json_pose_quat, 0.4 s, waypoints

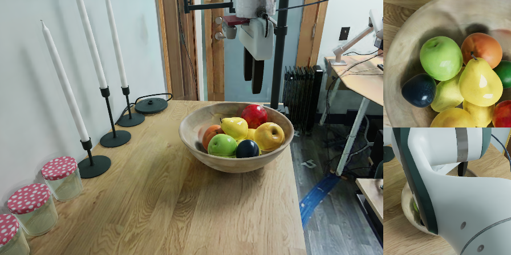R 480 -241 247, 0 0 -100, 17 -99 0, 80. Camera 526 432 510, 15 -85 -51, -99 -14 -7
{"arm": {"position": [0.480, -0.241, 0.247], "rotation": [0.000, -0.996, -0.086, 0.001], "gripper": 0.080}}

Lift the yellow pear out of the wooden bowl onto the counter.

{"arm": {"position": [0.518, -0.255, 0.146], "rotation": [0.013, -0.996, -0.091, 0.010]}}
